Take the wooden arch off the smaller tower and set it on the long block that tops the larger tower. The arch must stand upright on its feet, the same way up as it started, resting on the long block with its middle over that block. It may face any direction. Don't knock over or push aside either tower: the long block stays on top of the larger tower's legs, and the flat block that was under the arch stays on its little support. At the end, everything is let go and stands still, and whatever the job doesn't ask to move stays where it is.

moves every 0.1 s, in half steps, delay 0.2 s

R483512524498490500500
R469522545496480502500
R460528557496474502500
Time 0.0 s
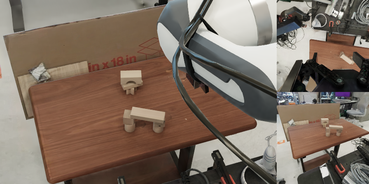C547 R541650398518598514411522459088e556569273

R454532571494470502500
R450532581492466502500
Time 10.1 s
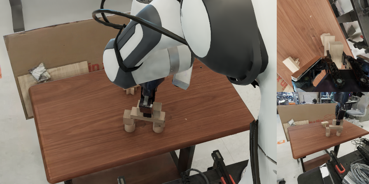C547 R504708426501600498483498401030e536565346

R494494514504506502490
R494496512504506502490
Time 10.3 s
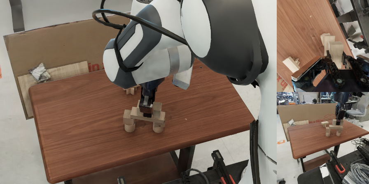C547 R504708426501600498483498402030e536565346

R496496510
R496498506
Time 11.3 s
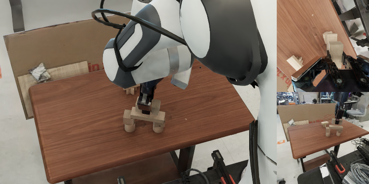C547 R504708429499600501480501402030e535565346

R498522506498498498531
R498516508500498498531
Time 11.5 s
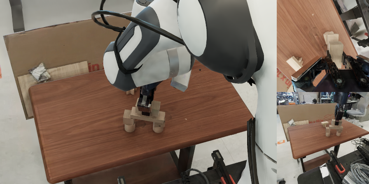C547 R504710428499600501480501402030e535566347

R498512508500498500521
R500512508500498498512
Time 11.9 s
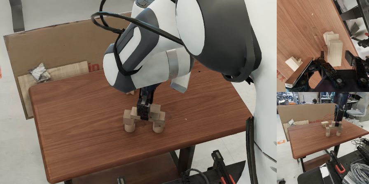C547 R503711428499600501480501402059e535566348

R502508506
R502504504
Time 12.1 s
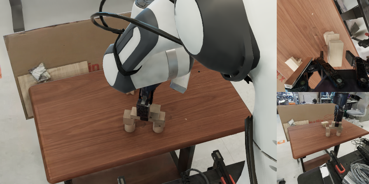C547 R503712429499600501480501402060e534567349

hold
hold
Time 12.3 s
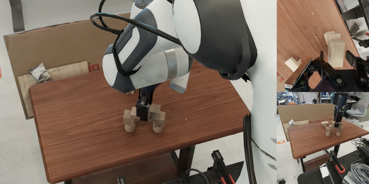C547 R503713429500600501480500402060e534567350

R502496498
R502496498
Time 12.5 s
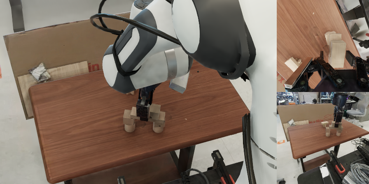C547 R503713430500600501481501402060e534567350

R502472494498502500528
R502446492498502500528
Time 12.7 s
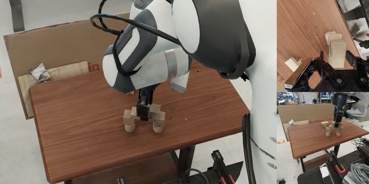C547 R503713430500600501481501402060e534567350

R504412490498502500525
R504384486496500500515
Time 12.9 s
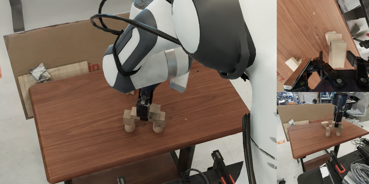C547 R503712430500600501481501402073e534567349

R506402482496500500505
R507432480
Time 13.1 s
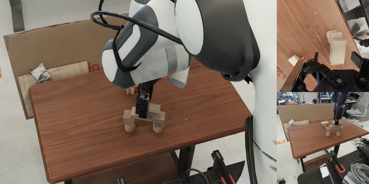C547 R503708431500600502480502402086e535566347

R507464476
R507488476494500500500
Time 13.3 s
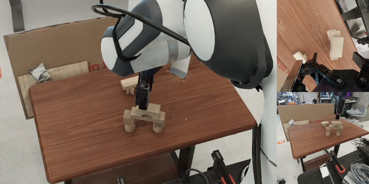C547 R503699432500600503480502402088e537564342

R507496474494500500500
R507498476494500500500
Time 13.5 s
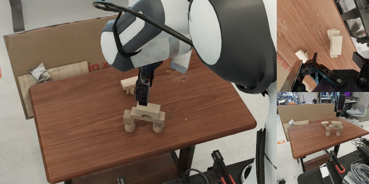C547 R503698432500600503480503402088e537563341

R505496480
R502492486
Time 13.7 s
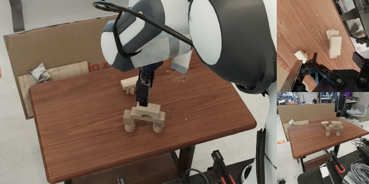C547 R503698430500600501480501402088e537563341

R500492490
R498492494
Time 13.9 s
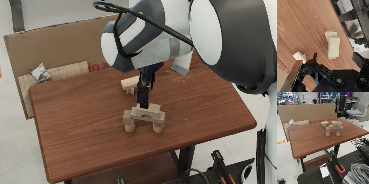C547 R504698429500600500480500402088e538563340

R498496498
hold
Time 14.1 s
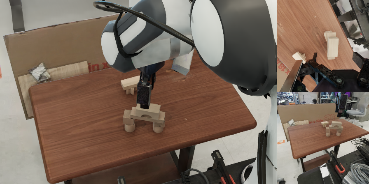C547 R504697429500600500480500402088e538562340

hold
hold
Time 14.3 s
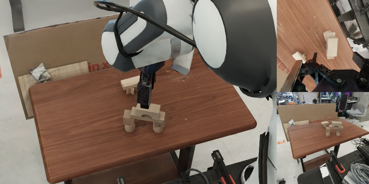C547 R504697429500600500480500402088e538562339

hold
hold
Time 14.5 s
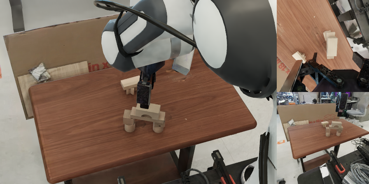C547 R504697428500600500479500402088e538562339

hold
hold
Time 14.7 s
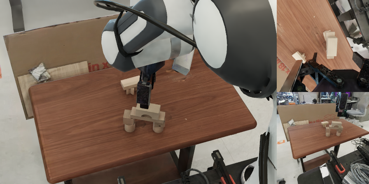C547 R504697428500600500480500402088e538562339

hold
hold
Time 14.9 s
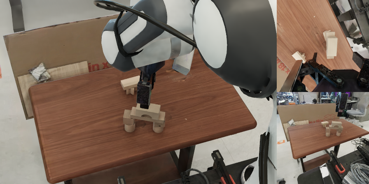C547 R504697428500600500480500402088e538562339

hold
hold
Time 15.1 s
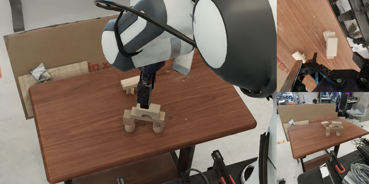C547 R504697428500600500480500402088e538562339

hold
hold
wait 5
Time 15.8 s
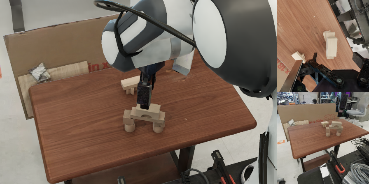C547 R504697428500600500480500402088e538562339

R498498504
hold
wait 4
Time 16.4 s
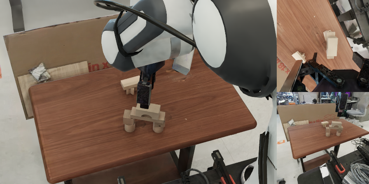C547 R504697429500600500480500402088e538562339

hold
hold
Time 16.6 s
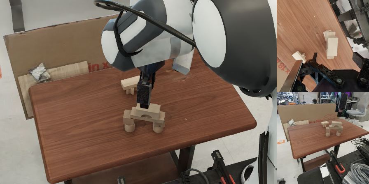C547 R504697429500600500480500402088e538562339

hold
hold
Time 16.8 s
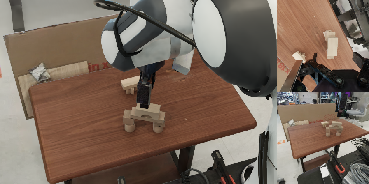C547 R504697429500600500480500402088e538562340

hold
hold
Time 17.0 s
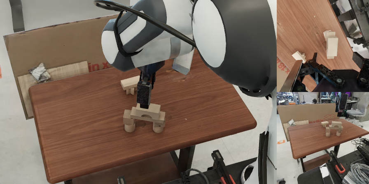C547 R504697429500600500480500402088e538562340

done
